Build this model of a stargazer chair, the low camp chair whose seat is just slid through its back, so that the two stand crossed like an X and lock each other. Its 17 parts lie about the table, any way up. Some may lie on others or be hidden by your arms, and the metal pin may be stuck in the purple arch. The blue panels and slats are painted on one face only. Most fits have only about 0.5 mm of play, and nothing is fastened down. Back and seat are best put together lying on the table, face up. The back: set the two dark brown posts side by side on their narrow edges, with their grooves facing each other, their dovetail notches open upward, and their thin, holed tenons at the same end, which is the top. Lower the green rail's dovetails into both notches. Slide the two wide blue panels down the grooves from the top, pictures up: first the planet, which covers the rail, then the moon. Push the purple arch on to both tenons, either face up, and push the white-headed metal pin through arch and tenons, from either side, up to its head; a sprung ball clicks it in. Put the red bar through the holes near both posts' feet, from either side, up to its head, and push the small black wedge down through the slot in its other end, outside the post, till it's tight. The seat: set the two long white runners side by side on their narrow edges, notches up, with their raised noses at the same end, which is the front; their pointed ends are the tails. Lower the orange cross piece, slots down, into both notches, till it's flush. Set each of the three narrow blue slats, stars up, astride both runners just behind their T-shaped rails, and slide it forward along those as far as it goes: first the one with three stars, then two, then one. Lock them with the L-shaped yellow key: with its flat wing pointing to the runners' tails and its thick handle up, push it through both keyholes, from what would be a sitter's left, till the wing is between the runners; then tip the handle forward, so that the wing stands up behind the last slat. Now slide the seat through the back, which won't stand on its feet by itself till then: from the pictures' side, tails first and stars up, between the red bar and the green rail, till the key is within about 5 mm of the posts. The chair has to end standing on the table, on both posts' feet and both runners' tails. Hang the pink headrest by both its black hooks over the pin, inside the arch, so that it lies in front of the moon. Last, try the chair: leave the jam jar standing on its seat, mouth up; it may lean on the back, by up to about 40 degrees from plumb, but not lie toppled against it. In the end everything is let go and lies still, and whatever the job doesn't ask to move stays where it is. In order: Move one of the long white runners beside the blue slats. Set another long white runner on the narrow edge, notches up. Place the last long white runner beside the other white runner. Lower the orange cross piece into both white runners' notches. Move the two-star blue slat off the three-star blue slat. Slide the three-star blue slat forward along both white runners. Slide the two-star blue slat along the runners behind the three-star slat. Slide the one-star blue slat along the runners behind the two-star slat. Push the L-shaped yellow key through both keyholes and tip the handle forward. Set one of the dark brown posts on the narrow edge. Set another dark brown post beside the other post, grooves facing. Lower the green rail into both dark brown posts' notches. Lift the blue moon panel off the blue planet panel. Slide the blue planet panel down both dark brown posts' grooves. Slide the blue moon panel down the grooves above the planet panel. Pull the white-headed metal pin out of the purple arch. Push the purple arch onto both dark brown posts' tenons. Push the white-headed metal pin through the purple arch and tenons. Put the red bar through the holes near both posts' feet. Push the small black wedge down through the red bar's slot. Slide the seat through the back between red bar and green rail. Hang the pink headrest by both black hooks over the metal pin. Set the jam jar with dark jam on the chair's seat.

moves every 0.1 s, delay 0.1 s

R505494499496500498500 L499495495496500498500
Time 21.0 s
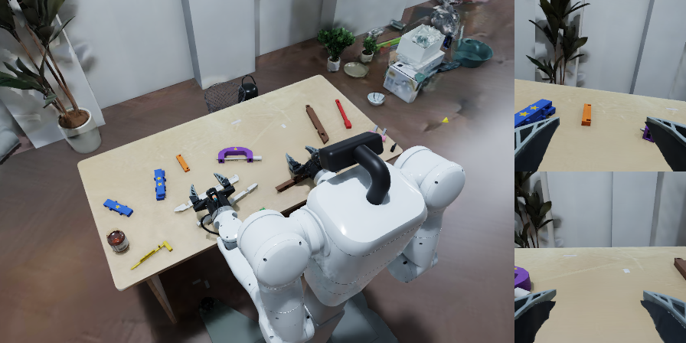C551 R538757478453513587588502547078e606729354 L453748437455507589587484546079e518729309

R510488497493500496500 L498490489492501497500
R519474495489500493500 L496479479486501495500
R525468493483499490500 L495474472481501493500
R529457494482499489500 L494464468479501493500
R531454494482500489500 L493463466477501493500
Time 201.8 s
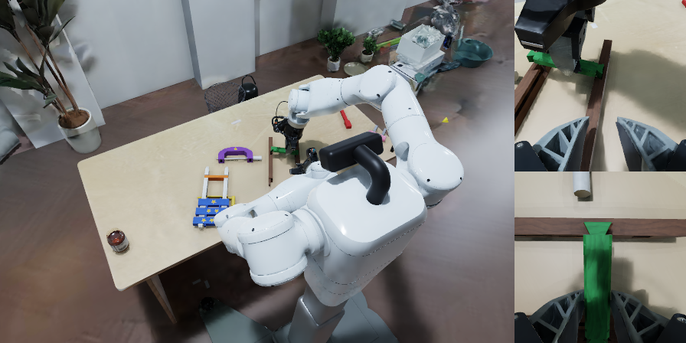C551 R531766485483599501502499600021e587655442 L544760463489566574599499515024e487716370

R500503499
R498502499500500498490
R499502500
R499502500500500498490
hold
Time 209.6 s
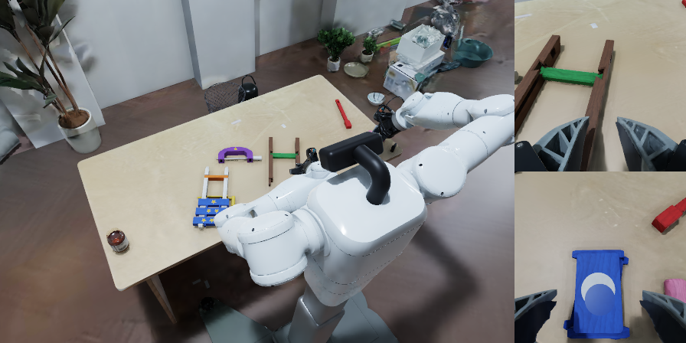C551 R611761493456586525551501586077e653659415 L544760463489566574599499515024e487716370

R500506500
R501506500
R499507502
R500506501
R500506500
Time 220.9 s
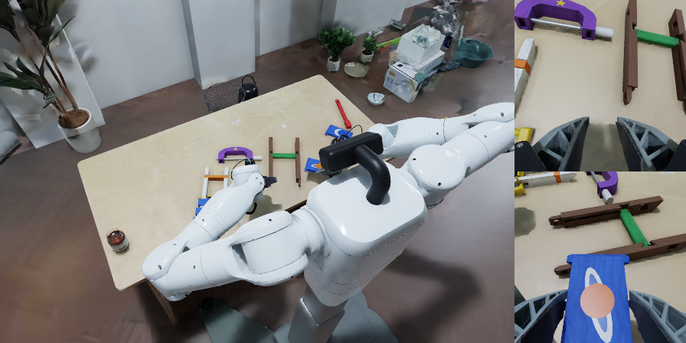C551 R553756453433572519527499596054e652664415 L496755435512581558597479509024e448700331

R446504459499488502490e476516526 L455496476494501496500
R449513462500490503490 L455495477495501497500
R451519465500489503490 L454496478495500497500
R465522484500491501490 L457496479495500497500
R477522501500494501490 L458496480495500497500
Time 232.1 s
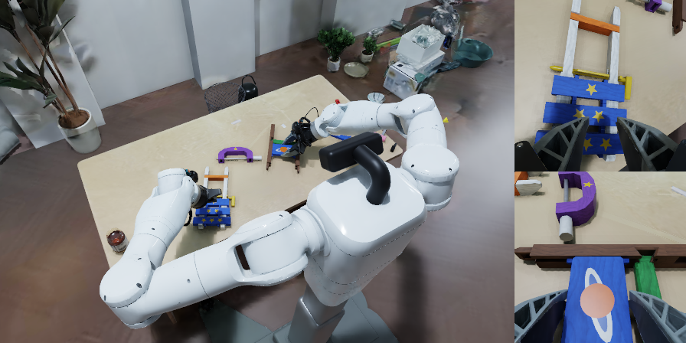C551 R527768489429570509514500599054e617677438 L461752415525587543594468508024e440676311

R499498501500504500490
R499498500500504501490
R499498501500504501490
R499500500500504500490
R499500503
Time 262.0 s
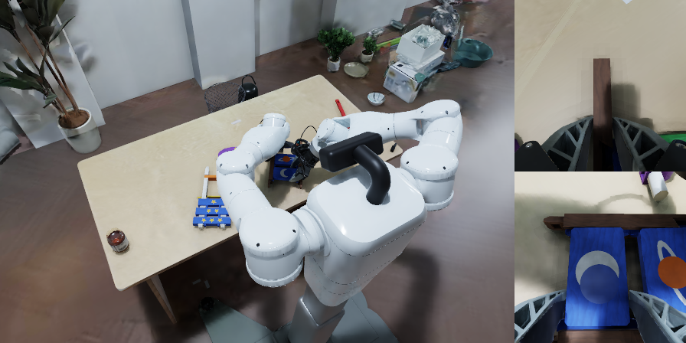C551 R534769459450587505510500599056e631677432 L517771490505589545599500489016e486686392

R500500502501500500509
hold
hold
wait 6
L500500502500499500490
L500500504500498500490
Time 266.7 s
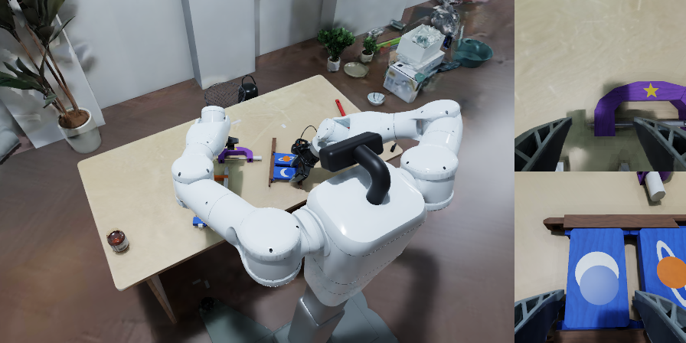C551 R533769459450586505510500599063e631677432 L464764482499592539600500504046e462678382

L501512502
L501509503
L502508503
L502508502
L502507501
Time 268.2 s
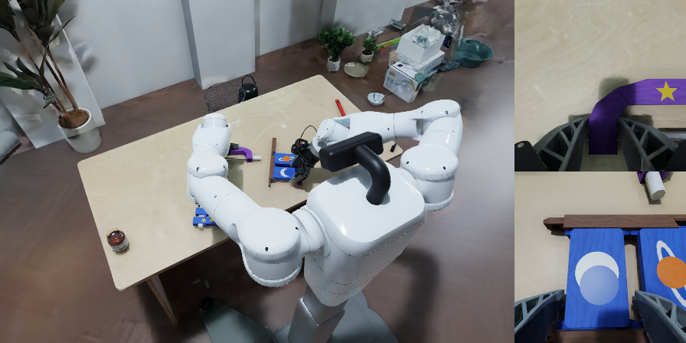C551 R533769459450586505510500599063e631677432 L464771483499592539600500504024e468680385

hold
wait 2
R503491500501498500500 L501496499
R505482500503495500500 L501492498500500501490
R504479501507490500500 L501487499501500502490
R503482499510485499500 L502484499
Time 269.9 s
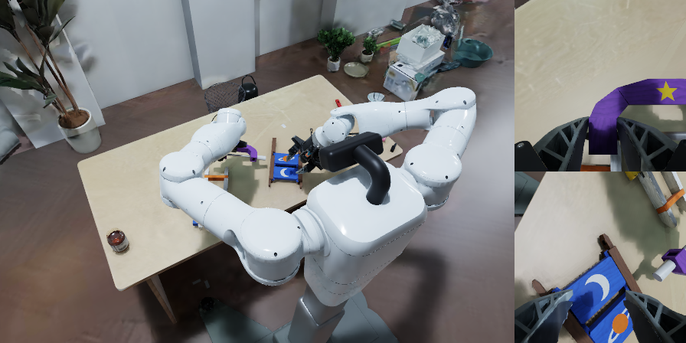C551 R532750453450586508424452543047e635665431 L470752472484589543598518500024e454669375

R495487494516473498500 L509482488502502505490
R496487494516474497500 L510482488502502505490
R495486494517474498500 L508482488502501505490
R494487492517473498500 L509482488502501505490
R495487493516474497500 L508482488502501505490
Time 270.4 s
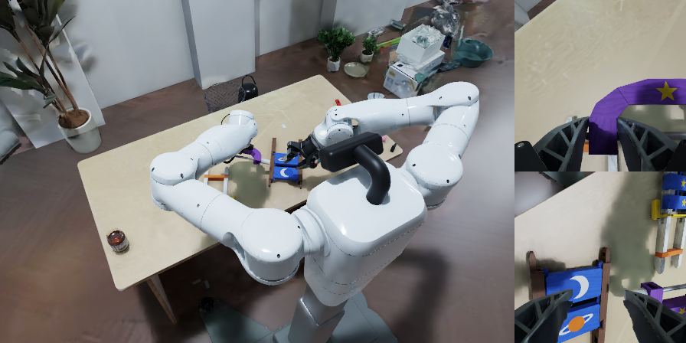C551 R530744450450586509414450491047e635662432 L474745466477586545596526499024e451665372

R495487493516474497500 L509483488502501505490
R495487494517473497500e501499499 L508483488502501505490e498487498
R495487493516473497500e501500499 L509483487501502505490e498486498
R494487493516474497500 L507481488501502506490
R494487493516474497500 L508482488502501506490
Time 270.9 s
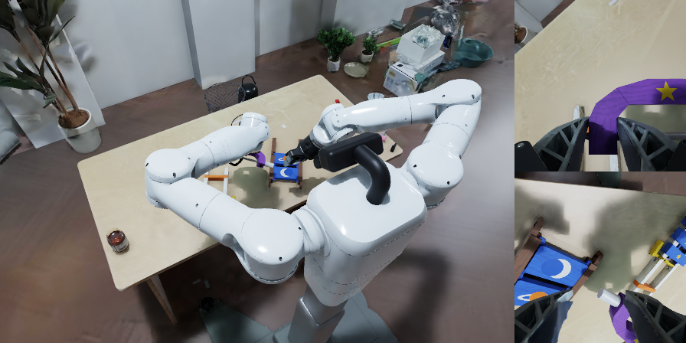C551 R527737446450586511433469433047e635659432 L478736458469582548593537497024e450660371

R493486492516473497500 L509483488502501506490
R494487493516474497500 L509483487501501505490
R493488493516474497500 L509483488501501505490
R493489493515474497500 L509483489501501505490
R492494494513478497500 L508485490501501505490
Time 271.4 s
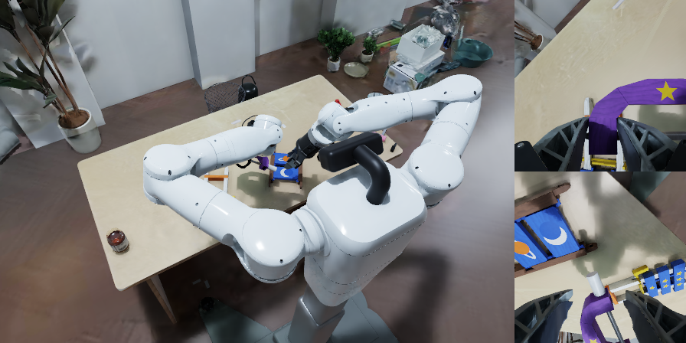C551 R524732443450586511469494405047e633657433 L482729452462579549589545497024e450656371

R491498496511482497500 L507487491501501504490e505479504
R490506497508487498500 L506490493501501503490e507476504
R489511501506492499500 L504488496501501504490
R494510500502496499500 L503493498
R499504499 L502497500
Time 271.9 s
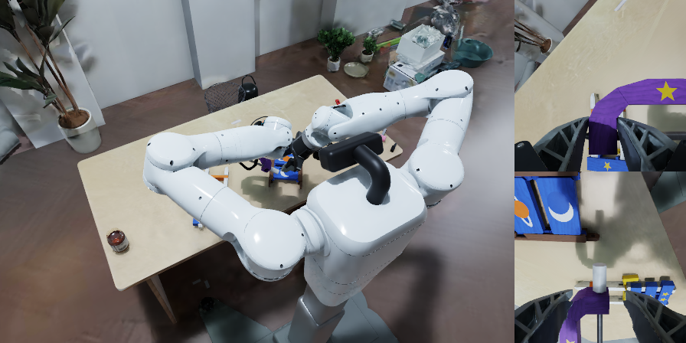C551 R520734442450586512490508401047e629655435 L484725448458576550586550496024e452650372

hold
hold
L500498501
L500498501
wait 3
R497508501500499500486
R494515502500499500486
R495517501499500499492
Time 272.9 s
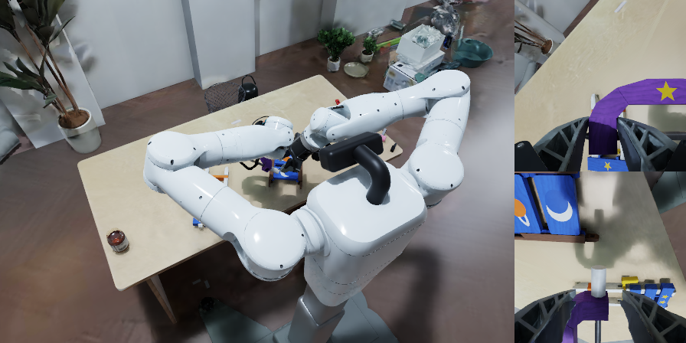C551 R518737442450586512491508401034e627656436 L484725448458576550586550496024e452649373

R497511500
R497508501
R496507501
R496507501
R496506501
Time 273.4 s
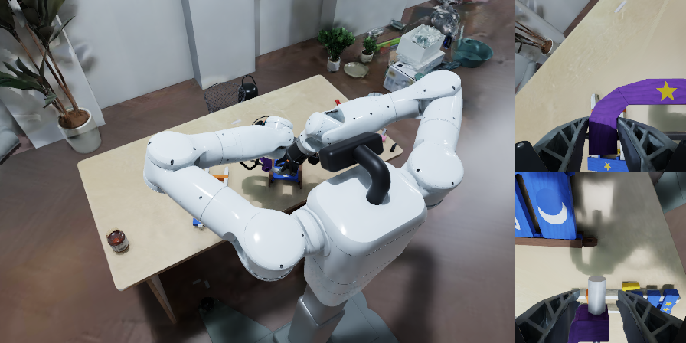C551 R517741443451586511491508401033e623658438 L484725448458576550586550496024e452649373

R497507501
R497507501
R497506501
R498503500
hold
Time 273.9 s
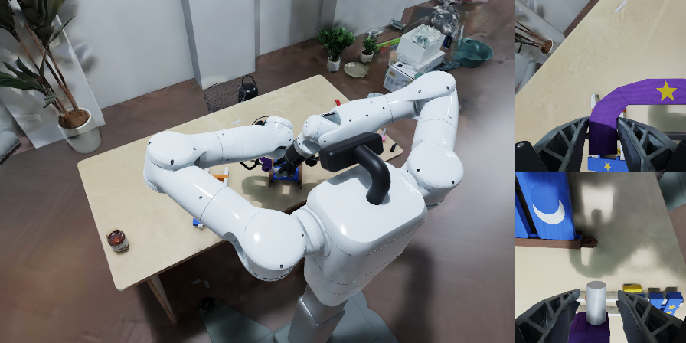C551 R515744443451586511490508401033e621659438 L484725448458576550586550496024e452649373

R500500500500500501466
R500500500500500501466
R501501499500500500481
R501501499500500500484
R500500499500500500484
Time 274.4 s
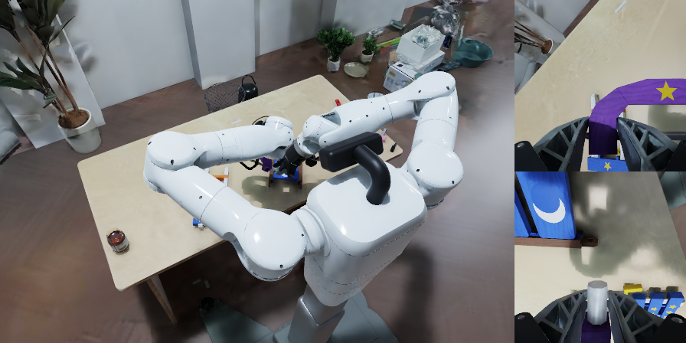C551 R515744443450586512490508401016e621659438 L484725448458576550586550496024e452649373

R500500500500500500484
hold
R500500500
R500500500
hold
R501501500 L499500500
R502501500 L498499500
R502502499 L497499500
R502501499 L497499500e504482500
R502501499 L497498500e506478500
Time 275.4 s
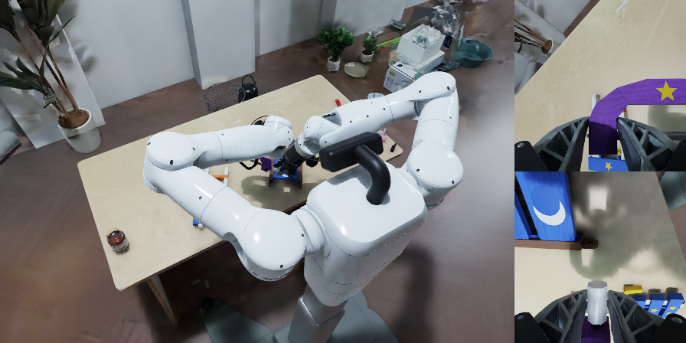C551 R516744443450586512490508401016e622659438 L484725448459576550587549496024e452648372

R502501500 L496496501
R504502499 L496497500
R506503499 L495497500
R508505499 L491495500e499487493
R510506498 L489494500e499486492
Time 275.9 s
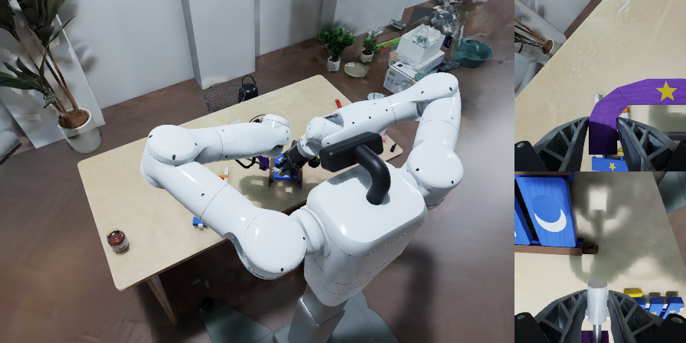C551 R519746443450586512491508401016e624659437 L481723449458576550587550496024e452643371

R511506499 L487492500
R512507498 L488493500
R512507499 L488493500
R511506499 L488493500
R511506499 L488493500
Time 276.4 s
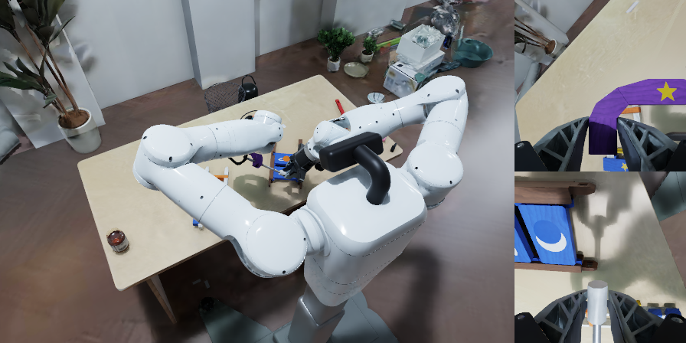C551 R525749443450586511491508401016e629660435 L475719449458576550586550496024e451639367

R511506499 L488494500
R506503500 L492497500
R505503500 L493497500
R506503500 L492497500
R507503500 L492496499
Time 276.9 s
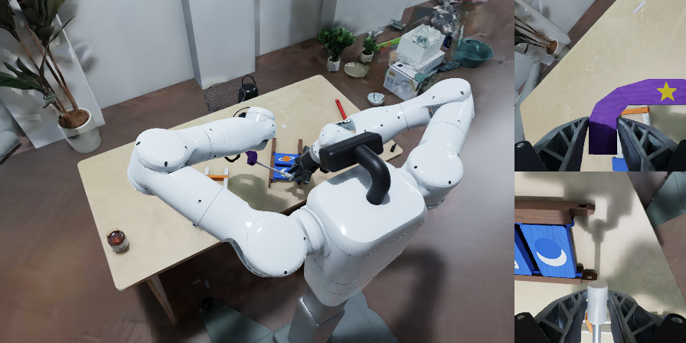C551 R529752442451586511491508401016e632661433 L471716449458576550586550496024e449638363

R503501500 L495498499
R503501501 L496499499
R504502501 L495499499
R506503501 L493497500
R505502500 L494497500
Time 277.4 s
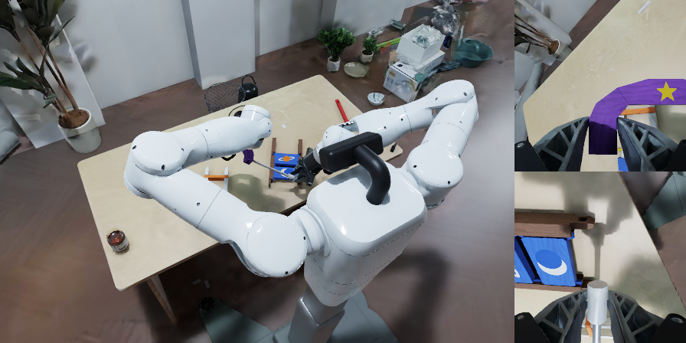C551 R532754442451586511491508401016e634661432 L468715450458576550586551496024e448638361

R502500501 L497499499
hold
R499499501
R499499501
R499499502
R499499502
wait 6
R511503503499500498490
R522507506499500495490
R540511517498500491490
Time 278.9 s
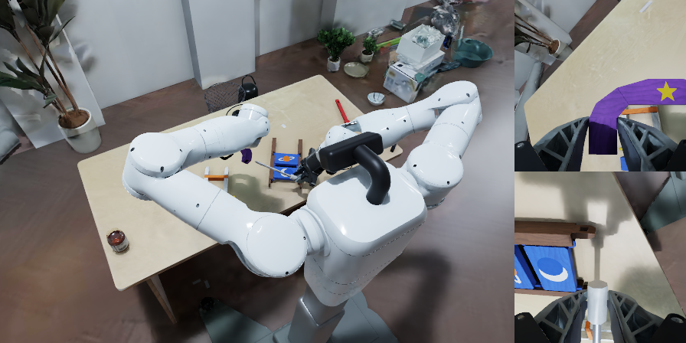C551 R537755443453588511491507401016e637660430 L467715449458576550586550496024e448638361

R550512523497500488490
R558511533498502486490
R559509535498501485490
R561508538498501484490
R561508537497501484490
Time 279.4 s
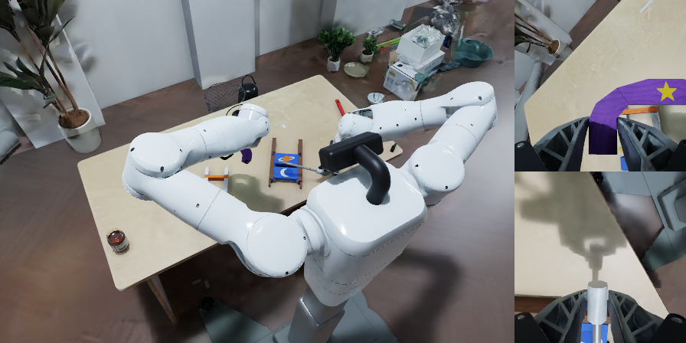C551 R565761457477597505494504400016e642657427 L467715449458576550586550496024e448638361

R560509536497502484490e498497501
R559509536498502484490e494498505
R548512529497501487490
R541515524498501488490
R524518514499500493490
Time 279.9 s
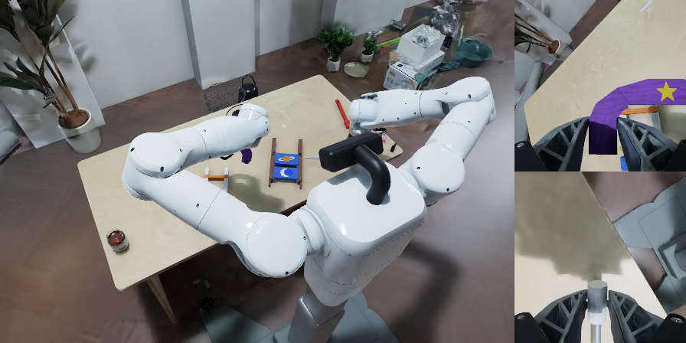C551 R593767475503600501493501400016e639656429 L467715449458576550586550496024e448638361

R511520503499500497490
R504513498
R501505498
hold
hold
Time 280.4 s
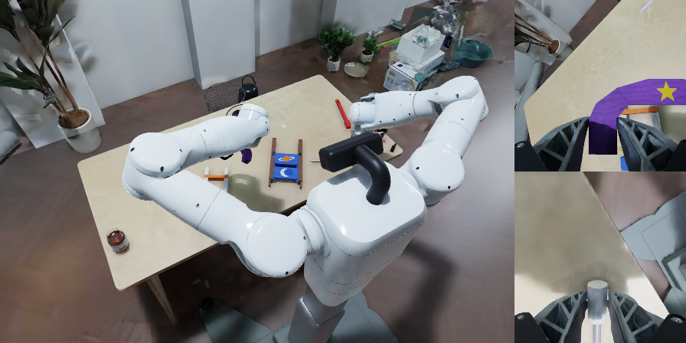C551 R595771475505600500493500400016e636657431 L467715449458576550586550496024e448638361

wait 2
R500501499
R500502500
R500504500
R500506500
R500505499
R500504499
R500502499
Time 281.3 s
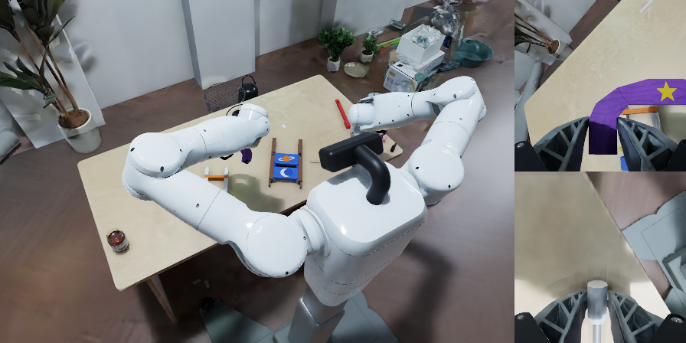C551 R594773475504600500493501400016e635658431 L467715449458576550586550496024e448638361

R500500500
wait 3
R501500500500500500514
R500500500500500500512
R500500500500500500509
hold
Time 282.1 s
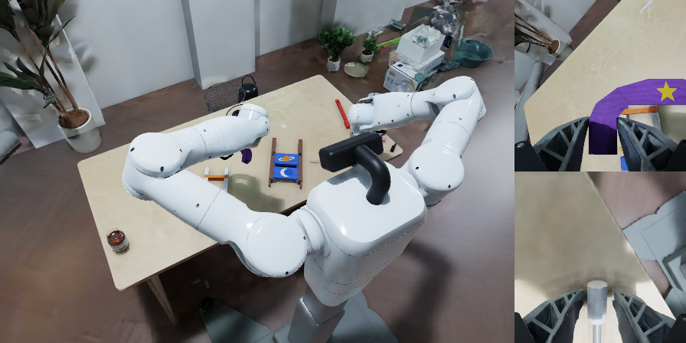C551 R594773475504600500493500400027e635658432 L467715449458576550586550496024e447638360

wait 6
L498505500497504499490
L496509500494508498490
L501521499490513496490
L511531498487518494490
L518539497486522493490
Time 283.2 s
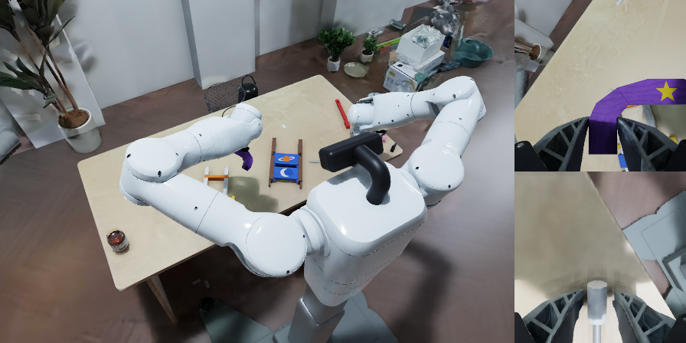C551 R594773475504600500493500400027e635658432 L470723449473585546585543471024e446640359

L521541497486524492490e504504509
L521544495486525491490e508497514
L520542497488527491490
L520544497490527490490
L520545497491527490490
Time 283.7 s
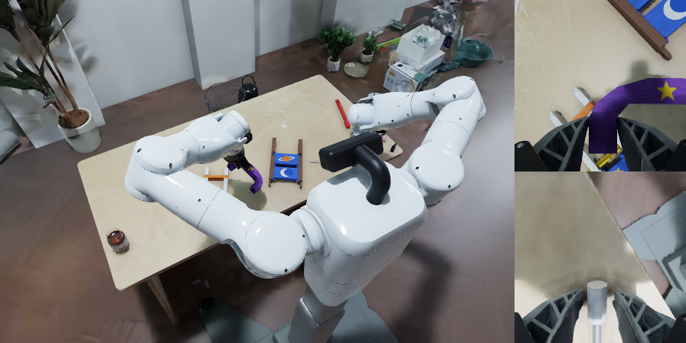C551 R594773475504600500493500400027e635658432 L484746447513595528561515422024e449646367

L520544497493526490490
L519543497494525489490
L514538497496521490490e508534518
L509534498498518492490e507536514
L507527500499510494490
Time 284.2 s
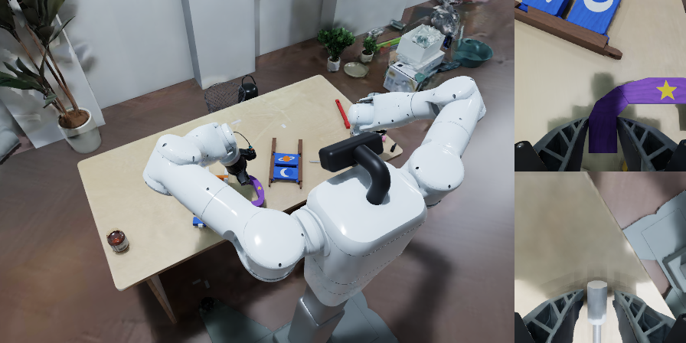C551 R594773475504600500493500400027e635658432 L493765445537592511527501404024e453656375

L503522501499503498490
L501511501
L501504500
hold
hold
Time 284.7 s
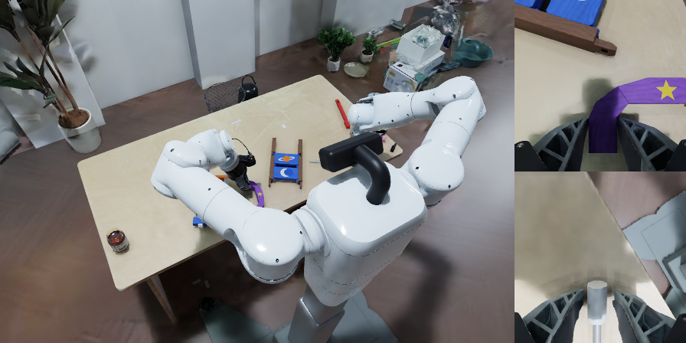C551 R594773475504600500493500400027e635658432 L493769445539592510525500403024e455661377

L500501501
L499502501
L499504501
L500505500
L500505500
L500504501
L500502501
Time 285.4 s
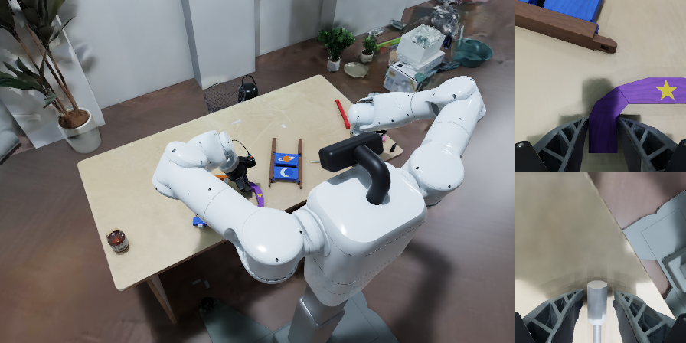C551 R594773475504600500493500400027e635658432 L493771445539592510525500403024e455662378

hold
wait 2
L500501501500500501514
L500501501500499501512
L500500500500499500510
hold
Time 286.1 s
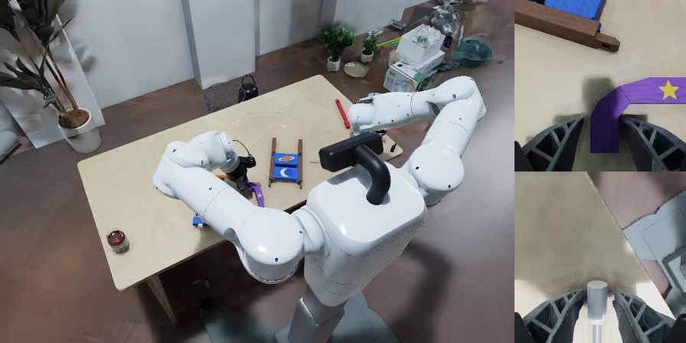C551 R594773475504600500493500400027e635658432 L493771445538592510525500403035e455662378

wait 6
L498491500499497501500
L496481499498495501500
L497478499498489502528
L499482498497483503528
L503486496496481503516
